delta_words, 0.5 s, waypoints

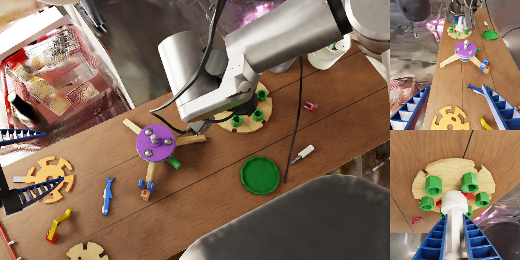R 109 671 350, 38 86 35, -67 0 74, 24. L -268 582 171, 76 51 41, 48 -1 -88, 91. Camera 878, 0 93 36, 100 0 0

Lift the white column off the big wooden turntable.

R down 2 away 1 ccw 16 close 24 L right 0 tipaway 0 open 1
